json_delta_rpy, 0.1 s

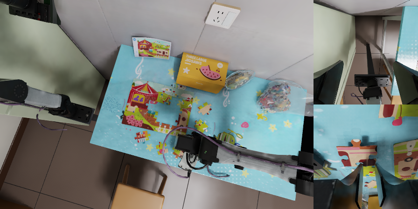R 30 -212 32, 0 0 -100, 23 97 0, 21. L 281 442 303, 48 -2 -88, 1 -100 2, 87. Camera -10 -35 832, 18 5 -98, 26 -97 0

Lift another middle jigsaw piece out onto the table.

{"right": {"position": {"x": -0.1, "y": 0.1, "z": -3.2}, "grip": 0.18}}
